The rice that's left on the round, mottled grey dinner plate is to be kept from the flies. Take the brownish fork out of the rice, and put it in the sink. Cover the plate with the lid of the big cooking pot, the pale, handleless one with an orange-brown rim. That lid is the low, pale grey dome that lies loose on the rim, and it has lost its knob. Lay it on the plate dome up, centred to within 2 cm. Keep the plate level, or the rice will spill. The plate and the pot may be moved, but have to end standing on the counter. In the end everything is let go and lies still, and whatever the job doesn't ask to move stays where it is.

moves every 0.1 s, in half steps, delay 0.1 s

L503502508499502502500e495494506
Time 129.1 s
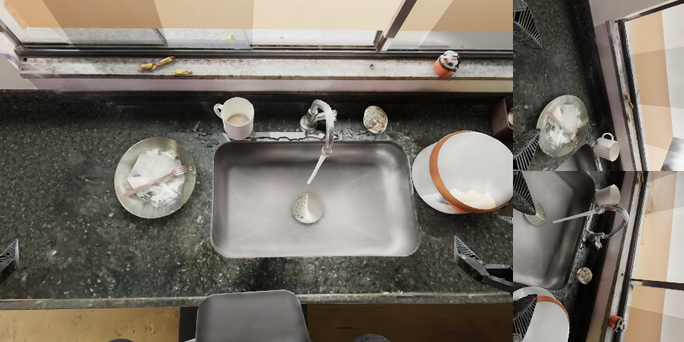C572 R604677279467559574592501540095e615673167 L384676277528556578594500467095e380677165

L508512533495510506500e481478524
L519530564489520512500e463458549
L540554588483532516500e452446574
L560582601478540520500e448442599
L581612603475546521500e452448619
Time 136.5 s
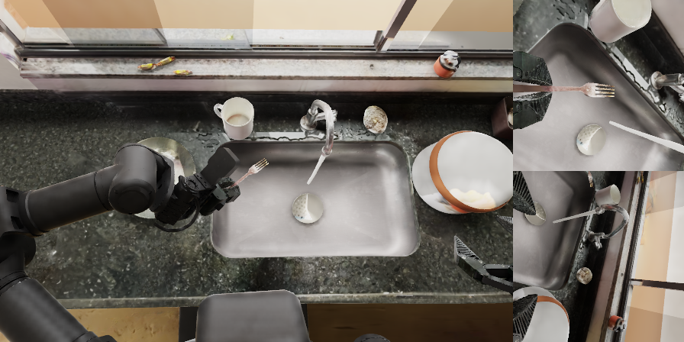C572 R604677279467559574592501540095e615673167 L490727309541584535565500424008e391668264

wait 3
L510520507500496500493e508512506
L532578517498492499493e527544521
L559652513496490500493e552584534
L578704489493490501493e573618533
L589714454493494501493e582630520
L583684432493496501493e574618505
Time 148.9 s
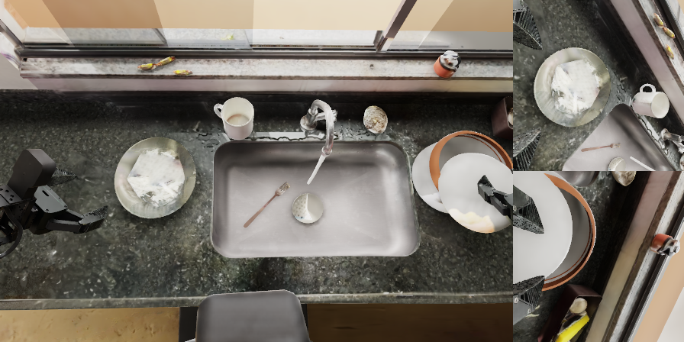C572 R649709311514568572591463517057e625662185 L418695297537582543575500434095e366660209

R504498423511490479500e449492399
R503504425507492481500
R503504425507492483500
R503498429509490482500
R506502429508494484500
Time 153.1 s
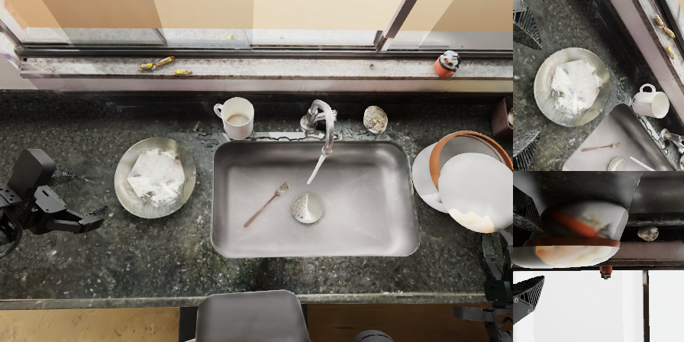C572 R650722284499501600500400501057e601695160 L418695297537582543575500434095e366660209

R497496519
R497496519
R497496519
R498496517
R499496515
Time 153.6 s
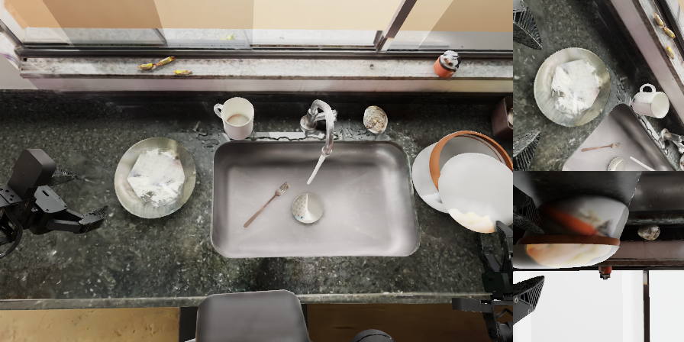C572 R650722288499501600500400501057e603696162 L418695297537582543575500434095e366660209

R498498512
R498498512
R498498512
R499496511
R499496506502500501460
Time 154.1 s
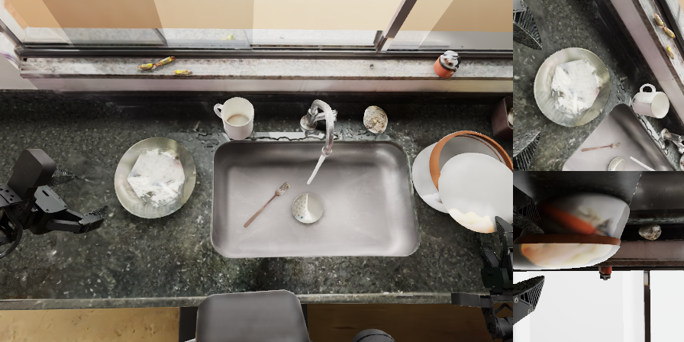C572 R650722290499501600500400501057e603697164 L418695297537582543575500434095e366660209

R498496504502500501460
R499498502500500500460
R499502502498500499470
R500502500500500500470
R500500500500500500470
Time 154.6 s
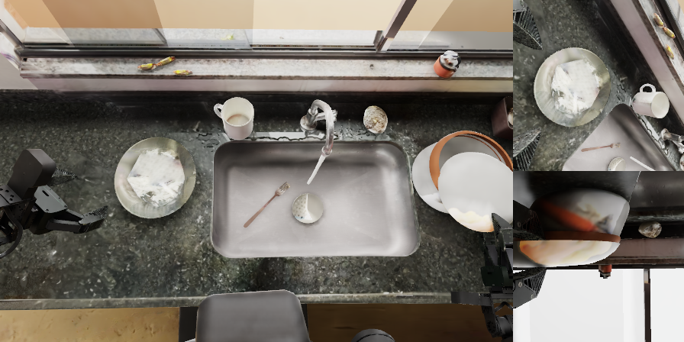C572 R649721291499500600500400500032e603696163 L418695297537582543575500434095e366660209

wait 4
R497486494
R494470490
R491450482
R491432477
R495452484
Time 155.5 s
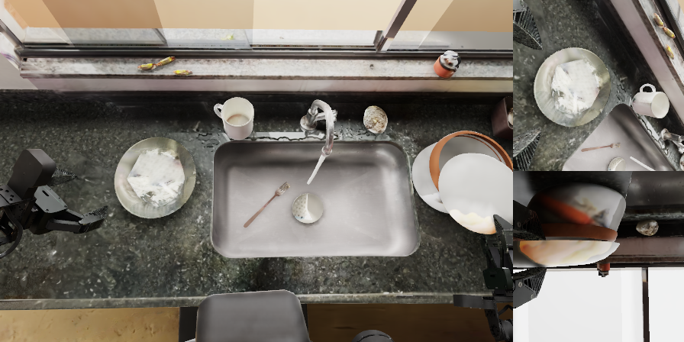C572 R648715288499502600501400502032e602694161 L418695297537582543575500434095e366660209

R499478493
R499492497
R500490500
R500490500
R500490500
R500490500
R500492500
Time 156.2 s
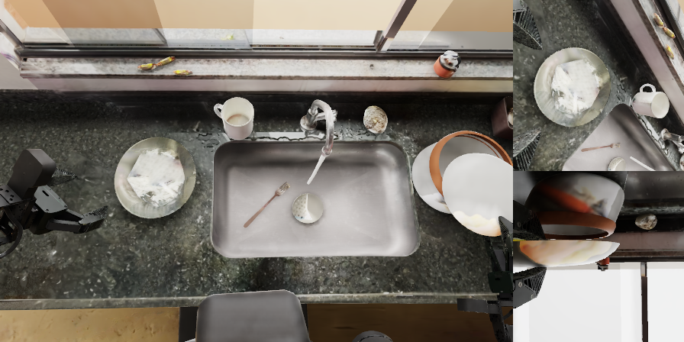C572 R647713287499501600500400501032e601693159 L418695297537582543575500434095e366660209

R500496500
hold
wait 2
R487496502499496497490e506492501
R452492511498484490490e516472499
R400490523494468481490e530444500
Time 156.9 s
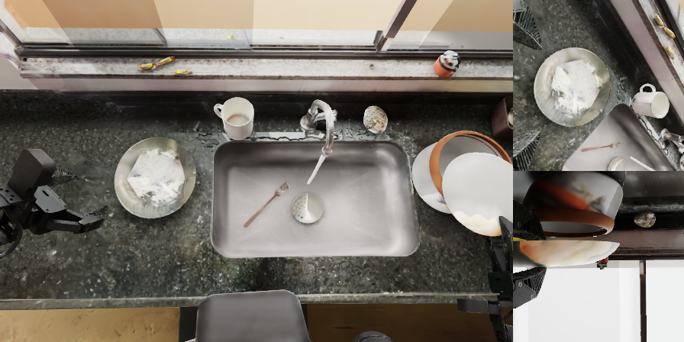C572 R645711287497500600499400500032e602690159 L418695297537582543575500434095e366660209

R345494525491452477490e540420505
R298506512491438479490e547404513
R264524485490430486490e550396526
R247534454488424494490e548398538
R251534420487424504490e546408551
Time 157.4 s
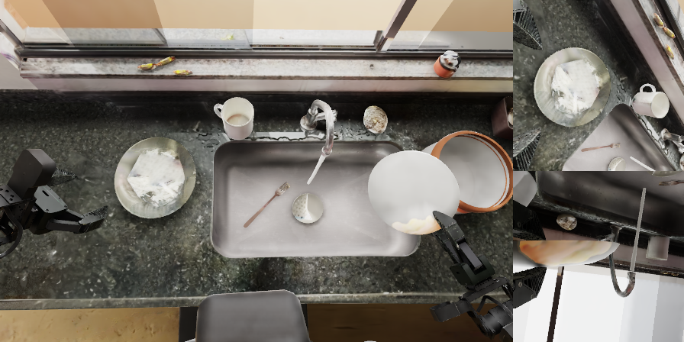C572 R594711287445508583483401498032e612670163 L418695297537582543575500434095e366660209

R275524399486430513490e541422555
R313514391486440518490e533440553
R362504406488454519490e525460547
R418500437491472513490e516478531
R467502472495488504490e507490513
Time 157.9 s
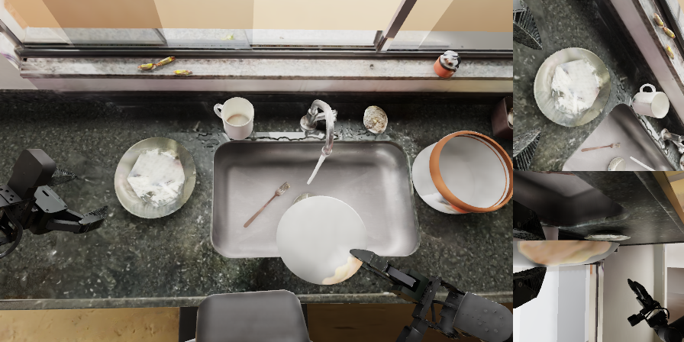C572 R552713265413504550497400501032e619656173 L418695297537582543575500434095e366660209

R493504492
hold
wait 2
R496504503e503500506
R490508515501498498490e510504519
R479514532503496495490e520508540
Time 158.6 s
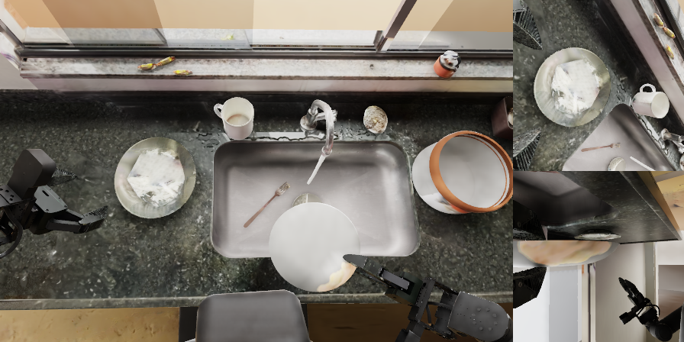C572 R551713265412504548496400501032e622656177 L418695297537582543575500434095e366660209

R466518548505494491490e528512559
R451522560506492492490e533516580
R434524567506490492490e532524598
R418526575506490492490e529530612
R404524581508492493490e521538624
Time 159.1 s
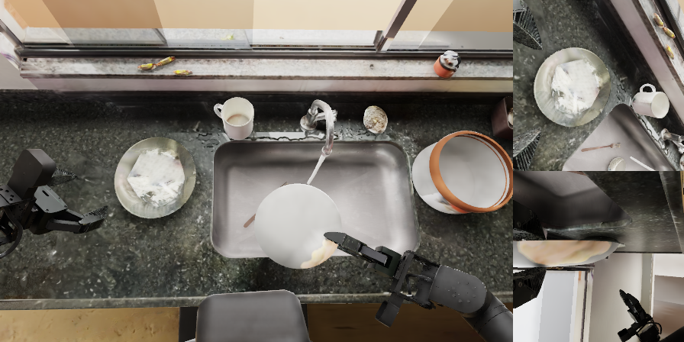C572 R541719280411508545489401496032e627660193 L418695297537582543575500434095e366660209

R387522579507492495490e511546634
R372518573504494497490e498552639
R359512564e483560637
R351510553e468564635
R347504542496496503490e455564630
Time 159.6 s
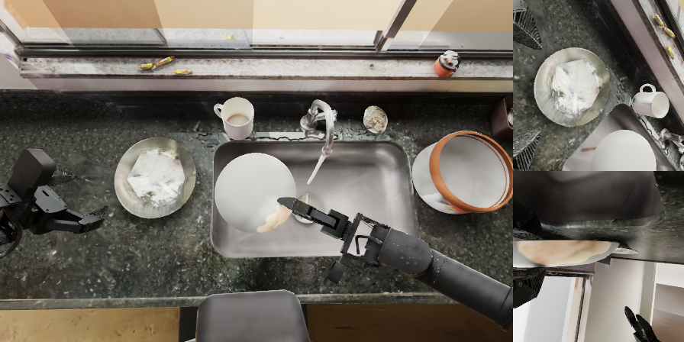C572 R509724302411511544484402492032e626673227 L418695297537582543575500434095e366660209

R349498534495498504490e443564619
R355494519493500505490e434564605
R364496506490500506490e428560591
R376492496488500505490e429554576
R392492491489500503490e432546561
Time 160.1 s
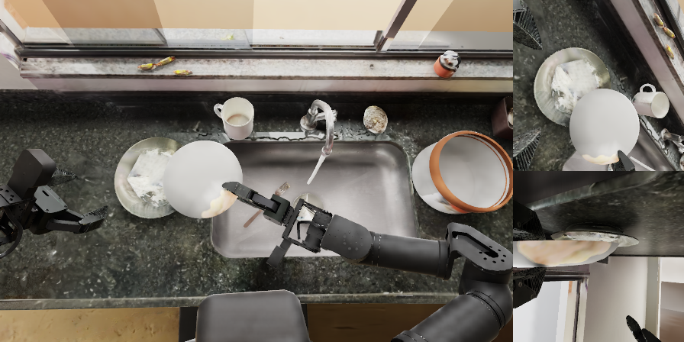C572 R477725309412512546487401500032e612687252 L418695297537582543575500434095e366660209

R412490488491500504490e442536546
R433490485494498503490e456526533
R461492489496498503490e473516517
R484494496e489506508
hold
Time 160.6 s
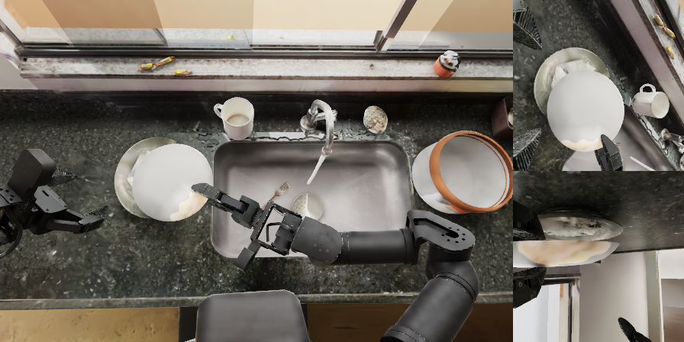C572 R463723307411512545489401506032e602693260 L418695297537582543575500434095e366660209

hold
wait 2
R499506502
R499514502
R500524500
R499530497
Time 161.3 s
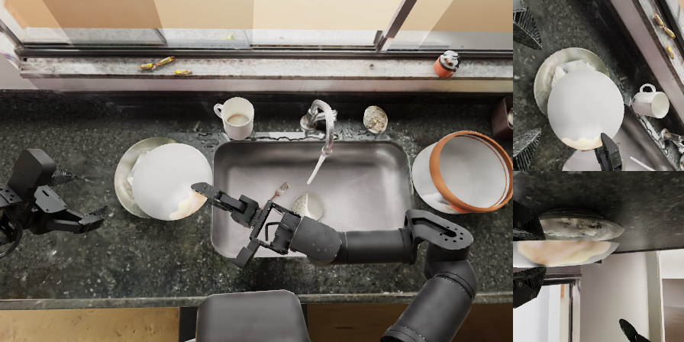C572 R463725307412512545489401505032e601694260 L418695297537582543575500434095e366660209

R499532497
R499532497
R499522497
R499510497498500499514
R499500497500500500510
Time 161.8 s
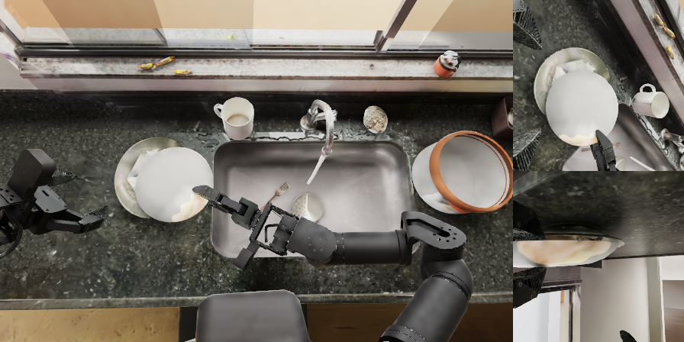C572 R463731307412513545489401506032e600696260 L418695297537582543575500434095e366660209

R499500497500500500508
hold
hold
hold
hold
R498506499497500494522
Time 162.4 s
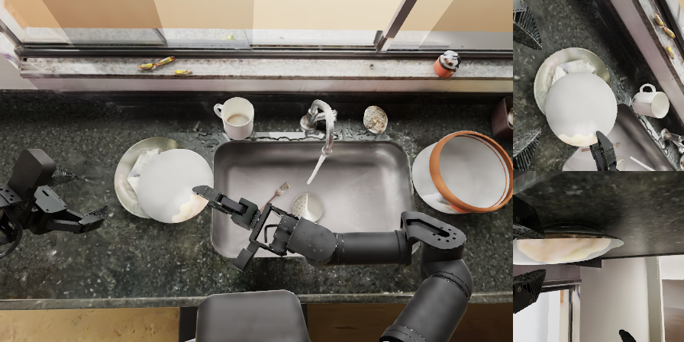C572 R463731307412512545489401506040e600696260 L418695297537582543575500434095e366660209

R496510503493500487522
R494510503492500485517
R492508507493500483507
R493506505494500486500
R495498504497500492500
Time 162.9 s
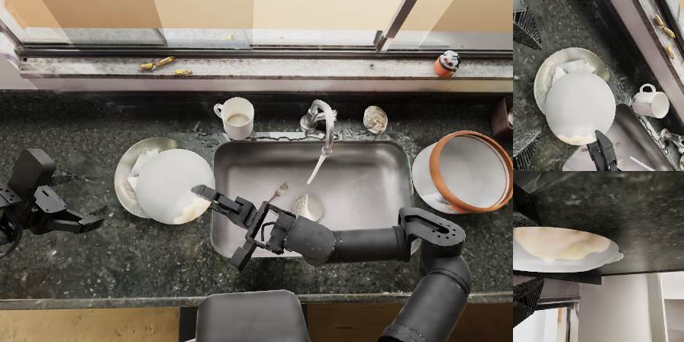C572 R462734307414527544476404512062e599694263 L418695297537582543575500434095e366660209

R495500504497500494500
R495506504496500491500
R495506506495500488500
R495506506495500488500
R495500504497500494500
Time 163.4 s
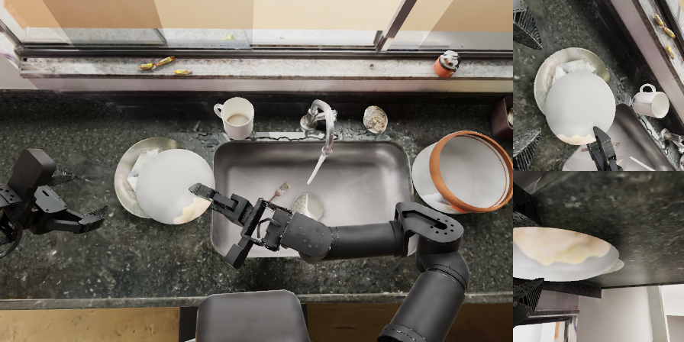C572 R461736308417536542468407517062e597693265 L418695297537582543575500434095e366660209

R498498504
hold
hold
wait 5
R515496492
R531492484
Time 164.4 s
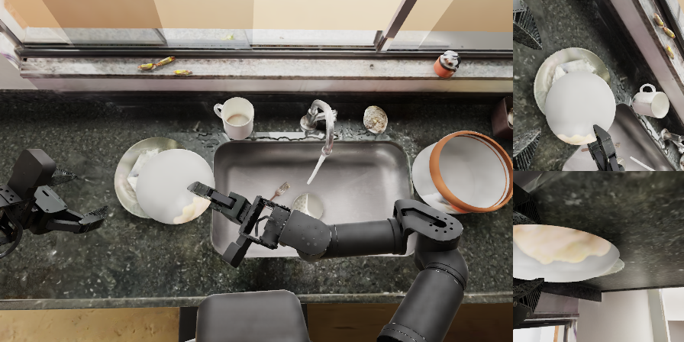C572 R461736308417537542467407517062e597691265 L418695297537582543575500434095e366660209

R549488476
R560488471
R553480476
R540472485
R504476500
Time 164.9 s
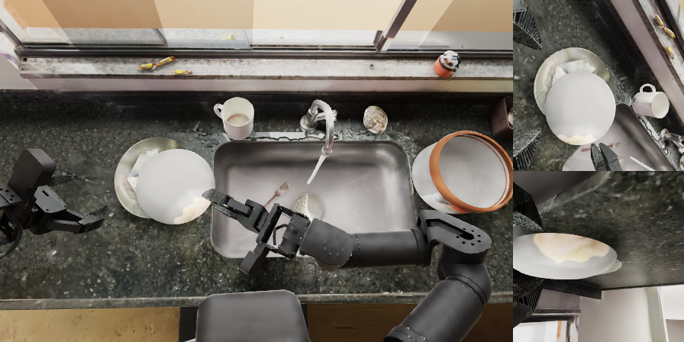C572 R472731302417537542467407517062e605688260 L418695297537582543575500434095e366660209

R479484514
R464494517
R461498518
R459502517
R459502519
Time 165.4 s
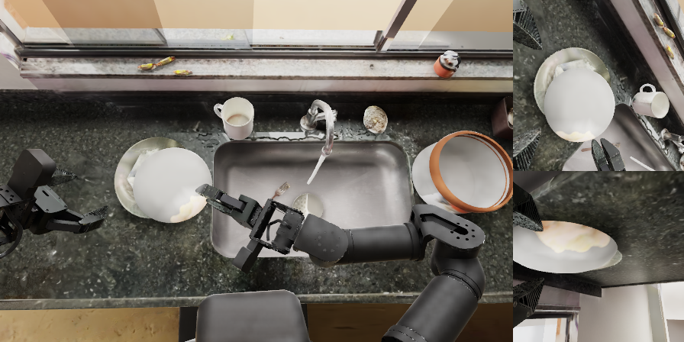C572 R465729306417537542467407517062e602688263 L418695297537582543575500434095e366660209

R475500509
R479500509
R478502511
R476502512
R486502506
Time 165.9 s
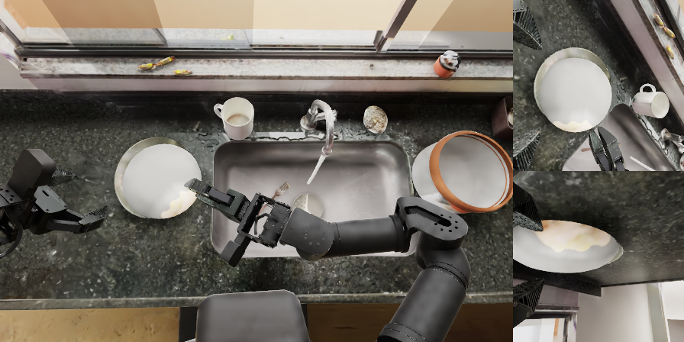C572 R458729308417537542467407517062e596689267 L418695297537582543575500434095e366660209

R488502505
R487502507
R487502507
R490502506
R493502505
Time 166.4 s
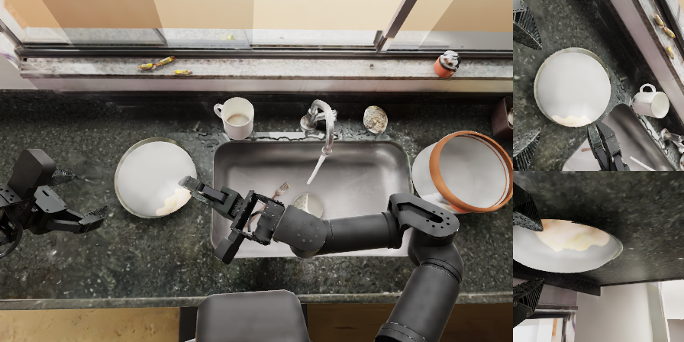C572 R455729310417537542467407517062e592690269 L418695297537582543575500434095e366660209

R491502504
R490502506
R494502503
hold
hold
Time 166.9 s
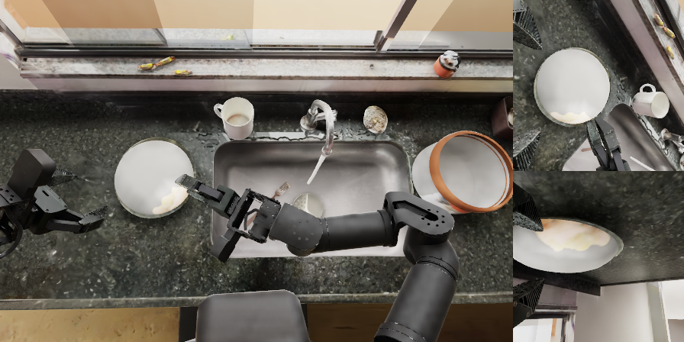C572 R454729311417537542467407517062e592690270 L418695297537582543575500434095e366660209

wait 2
R517480493
R532458485
R552426478
R564412472
R544440485
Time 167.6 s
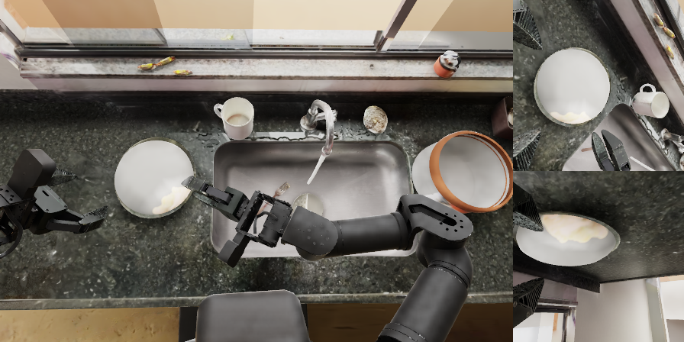C572 R460720306417538541466408518062e597686268 L418695297537582543575500434095e366660209

R518478500
R504500502
hold
hold
hold
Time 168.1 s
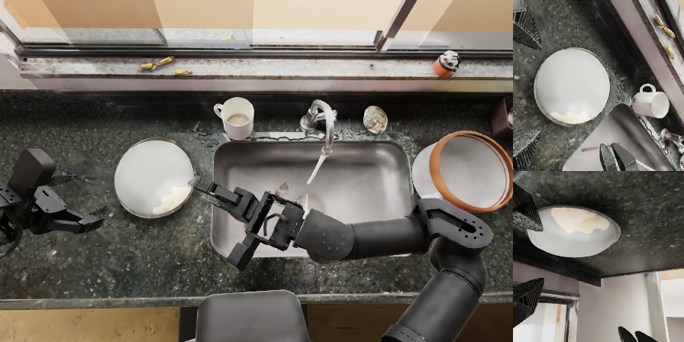C572 R464715305417537542467407517062e602683265 L418695297537582543575500434095e366660209

hold
hold
hold
hold
hold
